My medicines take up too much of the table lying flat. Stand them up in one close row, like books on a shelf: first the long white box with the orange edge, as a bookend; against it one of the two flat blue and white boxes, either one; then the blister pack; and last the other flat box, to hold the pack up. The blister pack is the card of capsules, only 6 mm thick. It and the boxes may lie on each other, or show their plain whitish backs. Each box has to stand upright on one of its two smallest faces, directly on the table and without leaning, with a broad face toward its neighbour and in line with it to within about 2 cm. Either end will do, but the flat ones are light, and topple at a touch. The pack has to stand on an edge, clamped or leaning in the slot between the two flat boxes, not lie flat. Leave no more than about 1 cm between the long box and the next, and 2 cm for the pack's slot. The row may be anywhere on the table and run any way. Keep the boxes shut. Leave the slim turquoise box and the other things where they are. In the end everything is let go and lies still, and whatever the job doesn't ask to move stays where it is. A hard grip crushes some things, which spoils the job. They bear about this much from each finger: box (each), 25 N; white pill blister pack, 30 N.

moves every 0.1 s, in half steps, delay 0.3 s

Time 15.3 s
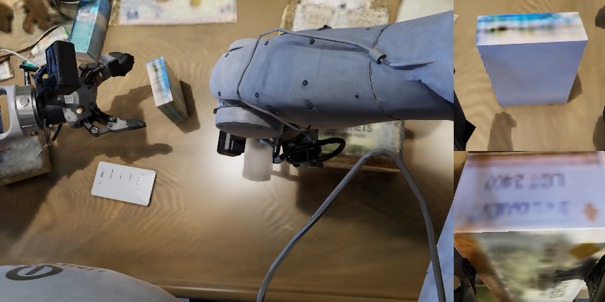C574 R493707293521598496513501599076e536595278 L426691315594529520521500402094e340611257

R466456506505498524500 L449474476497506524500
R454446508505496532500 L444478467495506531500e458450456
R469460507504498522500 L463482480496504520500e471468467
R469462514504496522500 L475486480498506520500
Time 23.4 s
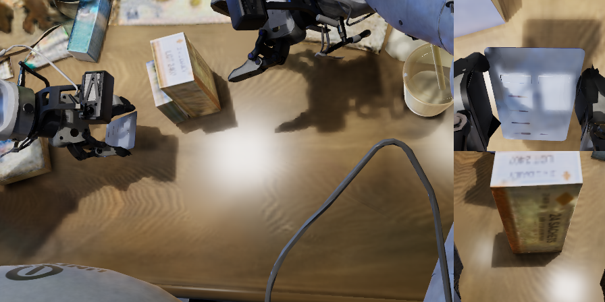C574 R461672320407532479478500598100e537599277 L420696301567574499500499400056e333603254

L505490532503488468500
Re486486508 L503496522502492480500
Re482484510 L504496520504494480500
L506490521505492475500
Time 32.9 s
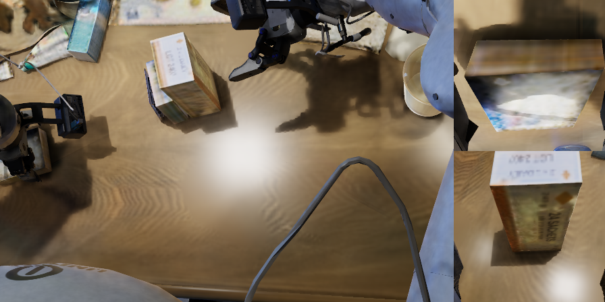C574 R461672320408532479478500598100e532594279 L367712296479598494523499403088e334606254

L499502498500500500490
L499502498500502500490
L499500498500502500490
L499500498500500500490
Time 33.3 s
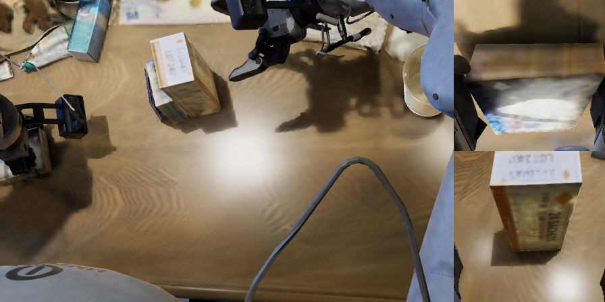C574 R461672320408532479478500598100e532594279 L367713296479598494524499403074e334606254

L500496500501500496495
L502490499502500491495
L507476502503500482495
L511466507505500475505
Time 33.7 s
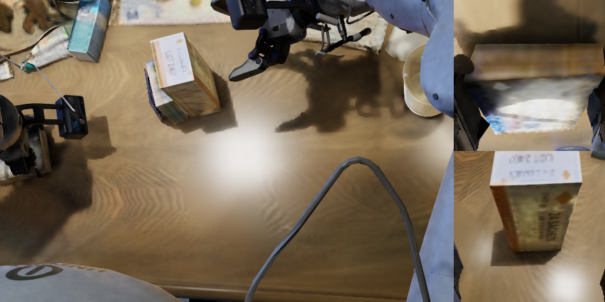C574 R461672320408532479478500598100e532594279 L367713296479598495523500403073e334606253

L515458514509500468500
L524456516510500464500
L529458519510500464500
L533462519510500464500
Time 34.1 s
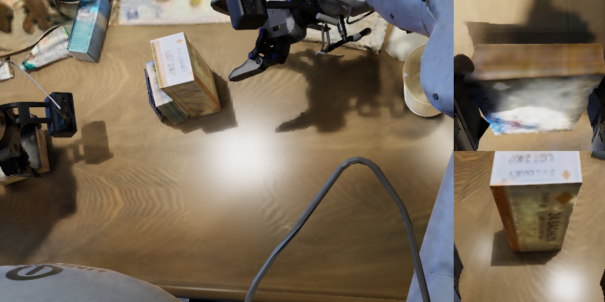C574 R461672320408532479478500598100e532594279 L369708296494600497523498403073e329602249

L539468520510500464500
L544472520510500464500
L547476524508500464500
L547480525508500464500
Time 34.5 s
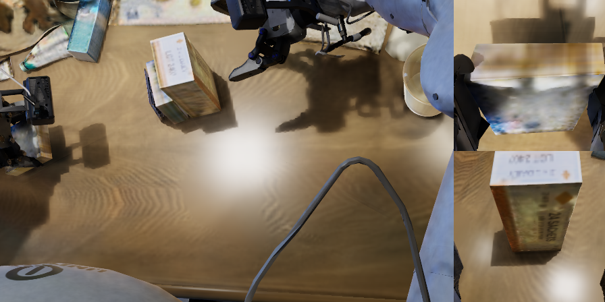C574 R461672320408532479478500598100e532594279 L376701300521598504522499403073e325596243

L552482526510500464500
L557484523508500464500
L559486522507500462500
L561486521509500462500
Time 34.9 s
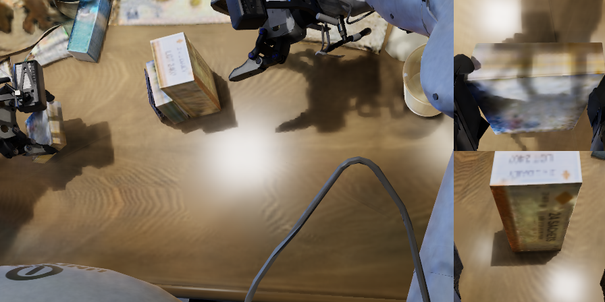C574 R461672320408532479478500598100e532594279 L389696305550586510522499402073e324596241

L558490520508500464500
L560490519508500464500
L558490520509500462500
L553494517509500466500
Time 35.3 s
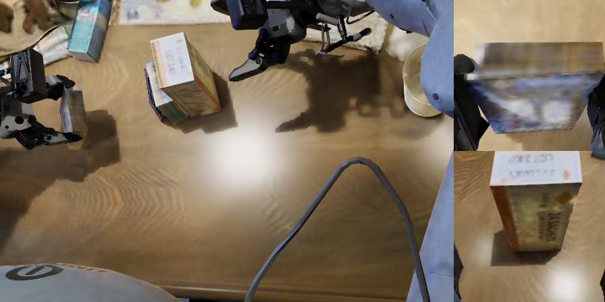C574 R461672320408532479478500598100e532594279 L402693308572568515521499402073e326601243

L533500511504498480500
L526500511503500482500
L526498511504500478500
L528500508504500480500e521536502
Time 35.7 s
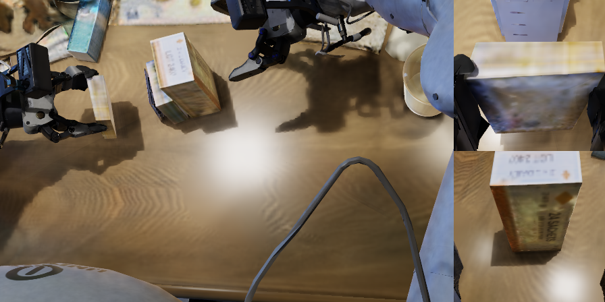C574 R461672320408532479478500598100e532594279 L412691311584551518521499402073e330607245

L519500507504500486500
L517498507502498487500
L514500506502498487500
L512502505503500489500
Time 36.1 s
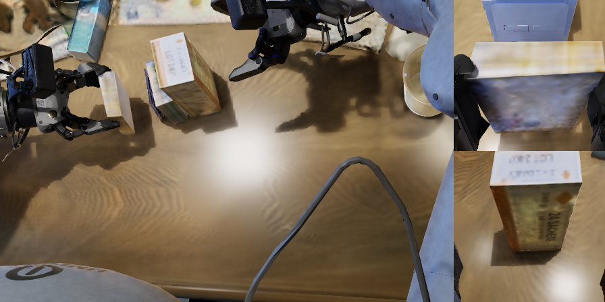C574 R461672320408532479478500598100e532594279 L417691312591538519520499402073e333612246

L510504505503500489500
L510502505503500491500
L509504503502500491500
L509504503502500491500
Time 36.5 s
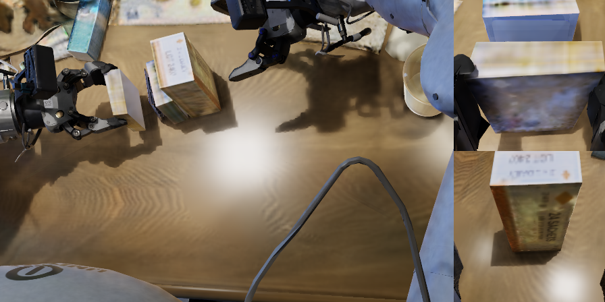C574 R461672320408532479478500598100e532594279 L420691313594529520521499402073e336616247

L504506501
hold
hold
hold
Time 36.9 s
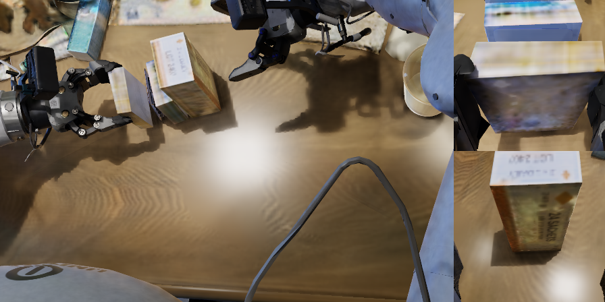C574 R461672320408532479478500598100e532594279 L421691314595523520521499402073e339619248

hold
L502502501
L504506501
L511512501
L513514502
L509510502
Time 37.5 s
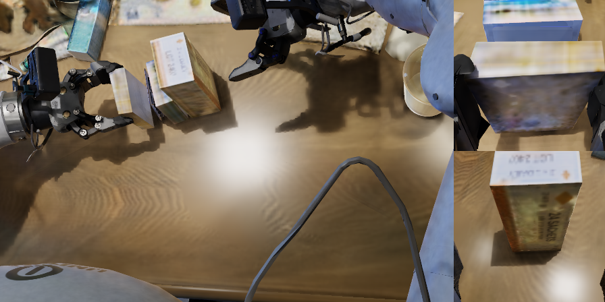C574 R461672320408532479478500598100e532594279 L422692314595523520521499402073e340620248

L507506502
L509506503
L513506502
L507504502
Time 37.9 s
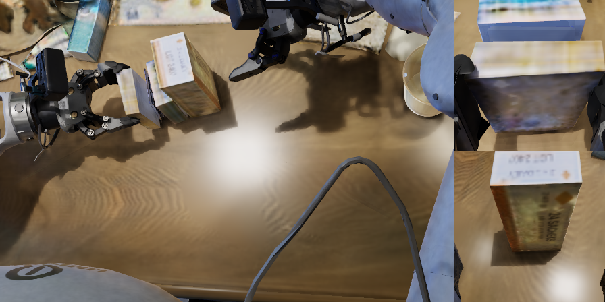C574 R461672320408532479478500598100e532594279 L424694314595523520521499402073e341622249

L507504502
L507504504
L507504502
L503504503
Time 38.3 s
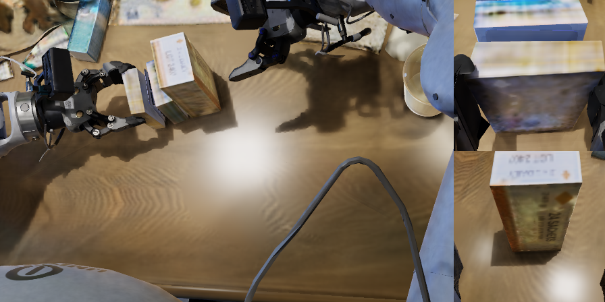C574 R461672320408532479478500598100e532594279 L425694314595523520520499402073e343622250

hold
hold
hold
hold
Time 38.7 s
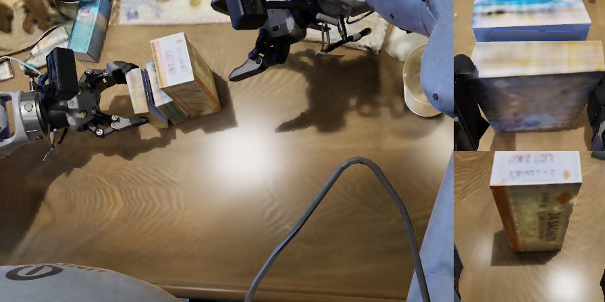C574 R461672320408532479478500598100e532594279 L426695315595523520521499402073e343623250

L500500500500500500527
L500500500500500500527
L500500500500500500519
hold
hold
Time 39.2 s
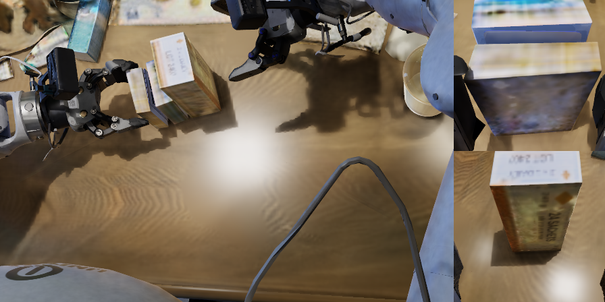C574 R461672320408532479478500598100e532594279 L427695315595523520521499402088e344623250

hold
hold
L491496498
L482490497499500502500
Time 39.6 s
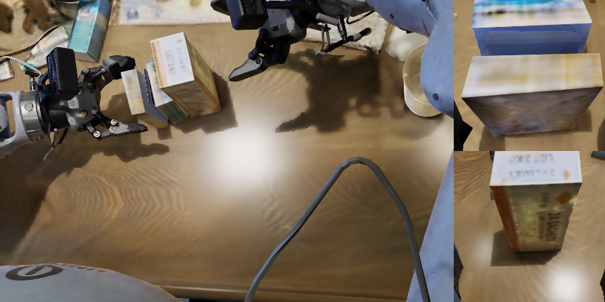C574 R461672320408532479478500598100e532594279 L427695315595523520521499402099e343623250

L460480491498500509500
L446470487498500513500
L438452487496500520500
L440438487495502525500
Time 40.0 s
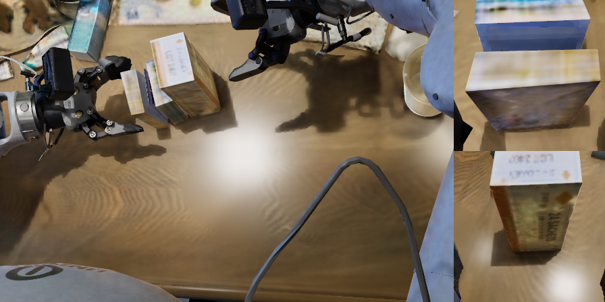C574 R461672320408532479478500598100e532594279 L424694314595525520521499402099e341621249

L465424494495502526500
L491420498495502526500
L528410504498502521500
L545408510499502519500
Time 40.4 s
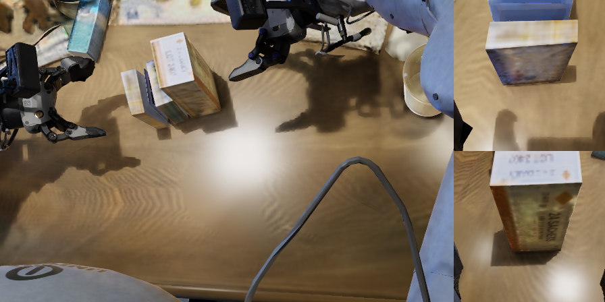C574 R461672320408532479478500598100e532594279 L412686312589541519521498402099e330609244

L548416508500502513500
L541428511502502508500
L525452507
L516466504
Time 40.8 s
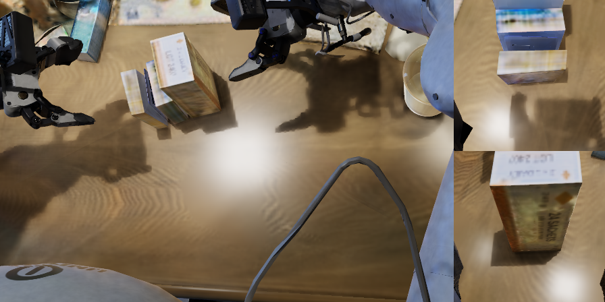C574 R461672320408532479478500598100e532594279 L416671312582555517521498402099e325599242

L504484501
L501492502
hold
hold
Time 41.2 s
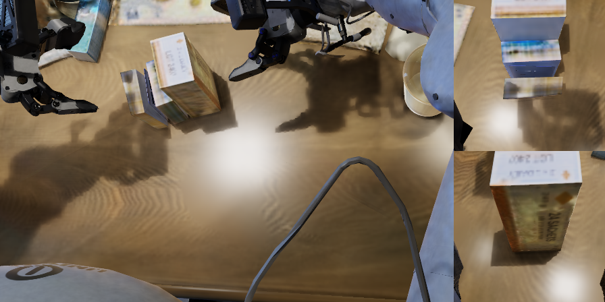C574 R461672320408532479478500598100e532594279 L421662313581557516521499402099e325596243

hold
hold
hold
hold
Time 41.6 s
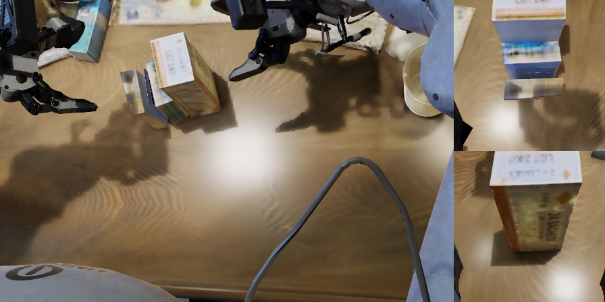C574 R461672320408532479478500598100e532594279 L421662314581557517521499402099e325596243

hold
hold
hold
hold
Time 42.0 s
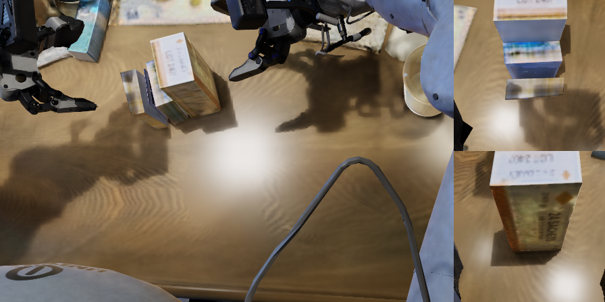C574 R461672320408532479478500598100e532594279 L421661314581557517521499402099e325596243

hold
hold
hold
hold
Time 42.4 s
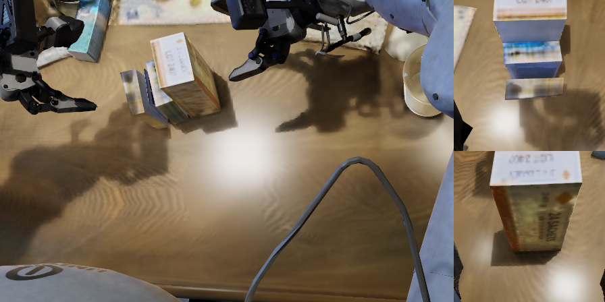C574 R461672320408532479478500598100e532594279 L421661314581557517521499402099e325596243

done
